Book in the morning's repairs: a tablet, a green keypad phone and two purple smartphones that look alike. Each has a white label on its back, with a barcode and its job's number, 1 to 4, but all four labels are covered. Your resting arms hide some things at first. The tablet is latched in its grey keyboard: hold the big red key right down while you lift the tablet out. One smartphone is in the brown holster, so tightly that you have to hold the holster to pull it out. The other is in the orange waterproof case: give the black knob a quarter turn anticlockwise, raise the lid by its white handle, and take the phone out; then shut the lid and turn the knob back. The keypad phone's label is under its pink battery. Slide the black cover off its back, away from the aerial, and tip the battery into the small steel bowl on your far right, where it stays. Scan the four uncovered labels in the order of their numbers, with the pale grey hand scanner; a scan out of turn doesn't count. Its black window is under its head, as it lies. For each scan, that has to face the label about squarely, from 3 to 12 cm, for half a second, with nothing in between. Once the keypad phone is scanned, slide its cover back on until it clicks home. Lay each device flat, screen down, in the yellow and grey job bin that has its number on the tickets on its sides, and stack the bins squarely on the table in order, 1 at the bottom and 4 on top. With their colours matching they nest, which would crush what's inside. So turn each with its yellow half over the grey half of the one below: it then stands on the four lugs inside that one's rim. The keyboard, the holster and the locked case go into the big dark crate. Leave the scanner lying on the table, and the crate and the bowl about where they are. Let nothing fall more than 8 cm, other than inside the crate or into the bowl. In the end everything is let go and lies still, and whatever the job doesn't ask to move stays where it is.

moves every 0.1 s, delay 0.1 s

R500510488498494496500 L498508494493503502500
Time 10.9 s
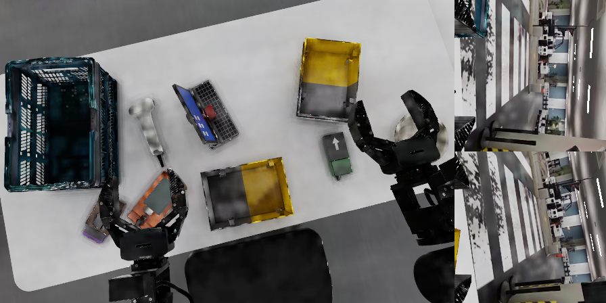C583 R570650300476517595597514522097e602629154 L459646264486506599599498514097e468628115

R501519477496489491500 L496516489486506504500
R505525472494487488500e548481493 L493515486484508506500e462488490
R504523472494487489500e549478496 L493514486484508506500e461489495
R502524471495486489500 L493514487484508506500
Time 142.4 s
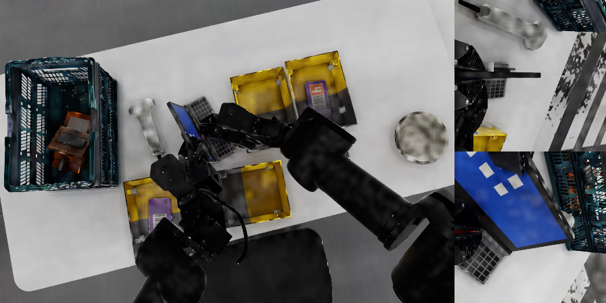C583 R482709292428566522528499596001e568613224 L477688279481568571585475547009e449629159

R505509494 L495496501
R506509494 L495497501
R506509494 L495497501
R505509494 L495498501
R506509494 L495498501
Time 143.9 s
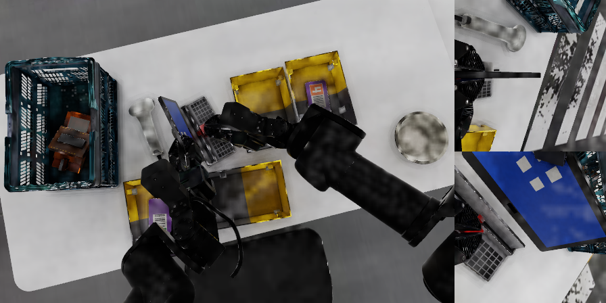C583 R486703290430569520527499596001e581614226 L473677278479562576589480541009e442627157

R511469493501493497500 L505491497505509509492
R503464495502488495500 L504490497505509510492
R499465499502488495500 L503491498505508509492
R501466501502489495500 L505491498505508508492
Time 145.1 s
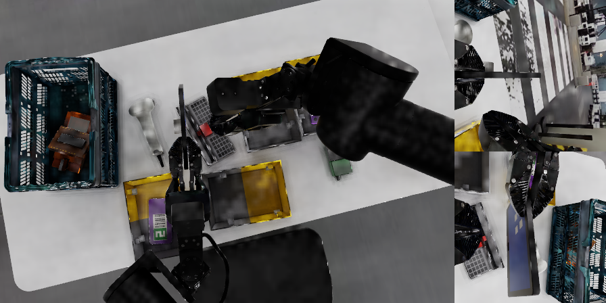C583 R492666284446583491478496598001e593592242 L476664276489534593599514506009e430620152

R510468485503484492500 L505492495506510512492
R509479488502489495500 L504495496504507508492
R513488484501490495509 L504496495504507508492
R519494474501488493509 L506494494506508510492
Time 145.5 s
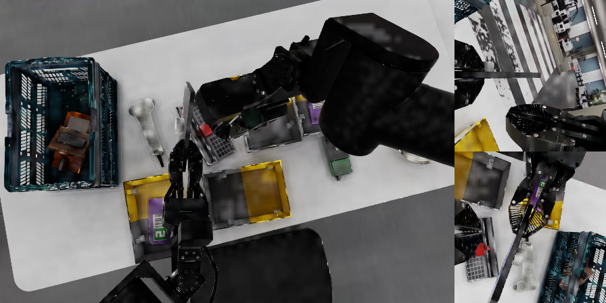C583 R495655279456588483459497591002e593583246 L477661274496525597596529496009e426616151

R516495475501489494506e511496500 L505496494505507508492e495496495
R515491476501488495533e510494500 L506499493504508508492
R516486473501486494532 L505499491505508511492
R514486480502489495524 L504501492504507509492
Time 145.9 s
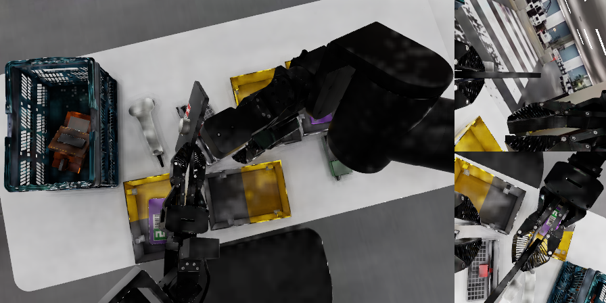C583 R502652268468592477444501583024e597580246 L480658272505517598590542488009e423614150

R511481484502489495514 L506501493504507508492
R513476483501488494508 L506501492505508510492
R510474485502489495505 L506503492504507509492
R506486493501494497500 L506503490505508510492
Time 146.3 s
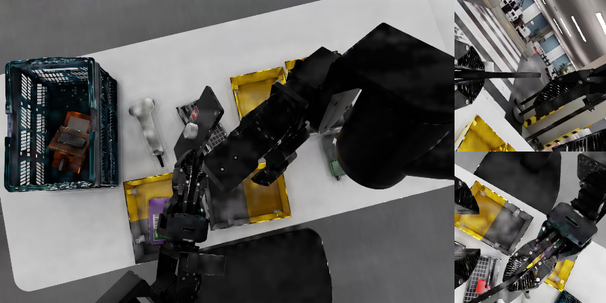C583 R507644260479594474431505572044e598574247 L483657269514511598582555483009e421612149

R502496499 L508501489507510512492
L508503487507511513492
L508504487507511514492
L508503488507511514492
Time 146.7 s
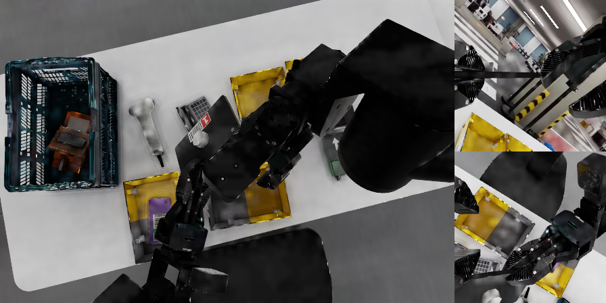C583 R508642259482595474428506570045e598571248 L486657264527504596568570478009e419610149

L508503488507511514492
L508502488507511514492
L508503488507511514492
L508502488507511513492
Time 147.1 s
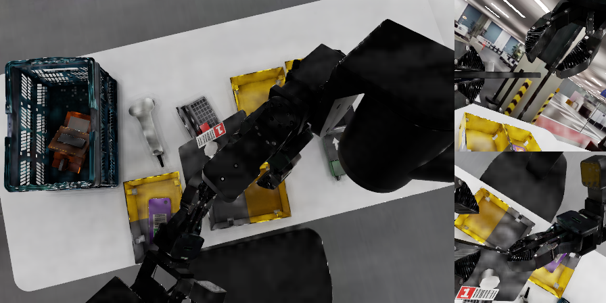C583 R508642259482595474428506570045e598571248 L491657259542501591548585477009e416607150

L507502489507511513492
L506503490508510514492
L505503491508510514492
L506504490506509512492
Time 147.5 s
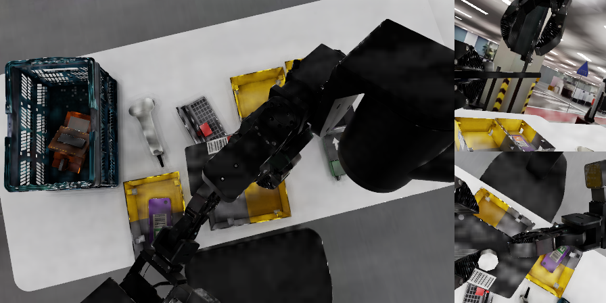C583 R508642259482595474428506570045e598571248 L495657254556500583526595482009e414604151

L505503492505508510492
L505503493504506507492
L502502496503504505492
L502503495503504505492
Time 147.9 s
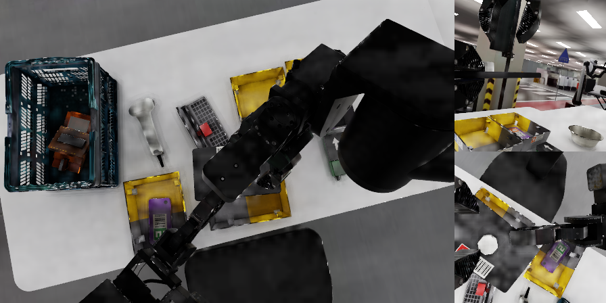C583 R508642259482595474428506570045e598571248 L497658251565502576512598487009e413602152

L502504495503504506492
L502505495503505507492
L502504495503505507492
L500503498502503504492e500501498
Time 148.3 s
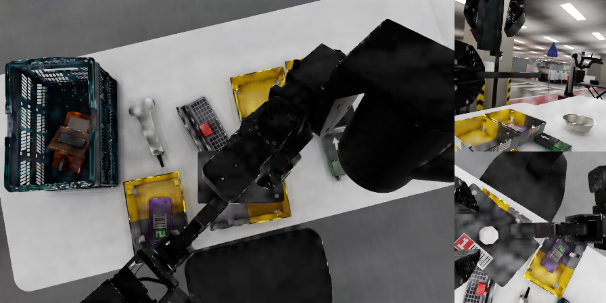C583 R508642259482595474428506570045e598571248 L499659249570504571503600491009e412601152

hold
L499501501
hold
hold
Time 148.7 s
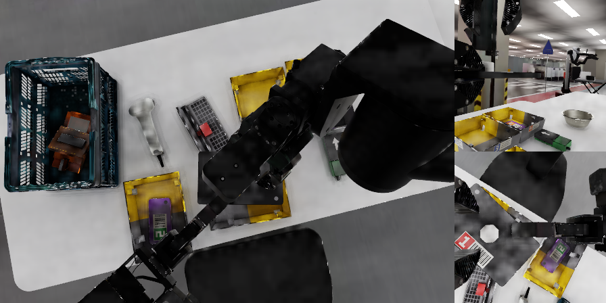C583 R508642259482595474428506570045e598572248 L499660248571505570500600492009e412601151

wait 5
R496513497501501500500
R493523495
R494526491500500500500
R496521494501501500500
R497517495
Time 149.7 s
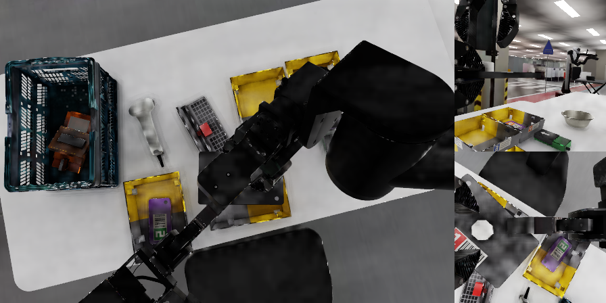C583 R506649258481595476429504570045e596574247 L499660248571505570500600492009e412601151

R497515494
R497512495
R498510497
R498506499
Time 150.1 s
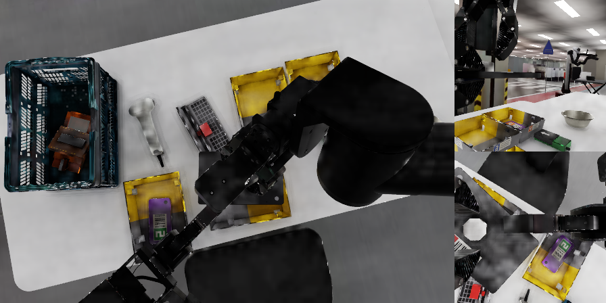C583 R504654257481595477429504571045e595577247 L499660248571505570500600492009e412601151

R499506498
R499507498
R499509497
R499509497
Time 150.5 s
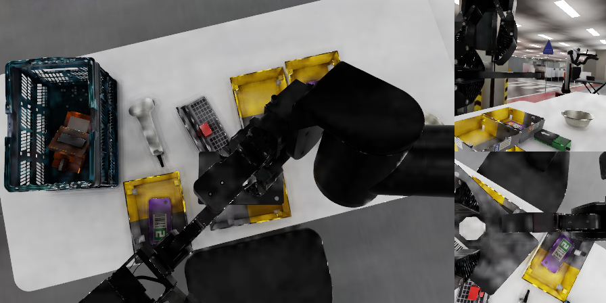C583 R504656257481595477429503571045e595578247 L499660248571505570500600492009e412601151

R499506498500500500460
R500503499500500500460
R500501499500500500464
R500501500500500500471 L502499499
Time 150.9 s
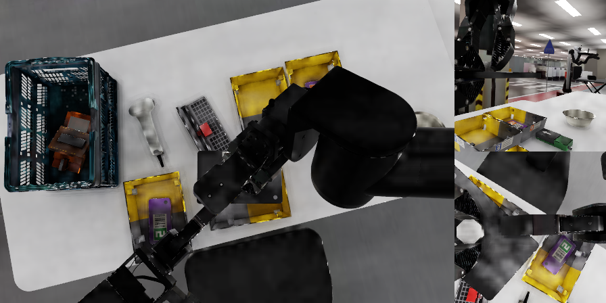C583 R504658256482595477429504571030e594579247 L499660249571506571500600492009e412601151

R499501500500500500471 L502499499
R499501500500500500471 L502499499
L502499499
L502499499
L502499499
L502499499
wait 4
L501499499500500500526
L501499499500500500526
L500500500500500500522
L495505502500499501509
